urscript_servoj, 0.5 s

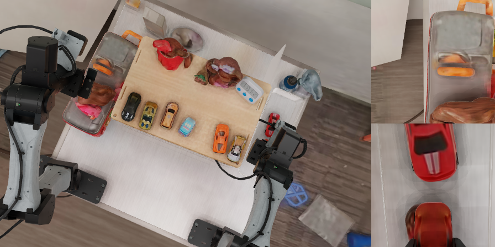R joints -4 83 43 -35 -6 0, 279 -233 47, 27 8 -96, -4 -99 -10, 20. L joints 13 76 97 -84 7 12, 274 273 313, 46 -2 -89, -1 -100 1, 97. Camera 181 -43 1567, 5 2 -100, 38 -93 0
servoj([-0.0749, 1.4507, 0.7543, -0.6085, -0.1000, -0.0039]) # right
rq_move(204) # right
servoj([0.2265, 1.3351, 1.6928, -1.4584, 0.1217, 0.2089]) # left
rq_move(3) # left

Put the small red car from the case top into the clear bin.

servoj([-0.0668, 1.4542, 0.7514, -0.6057, -0.1151, -0.0037]) # right
rq_move(255) # right
rq_move(1) # left
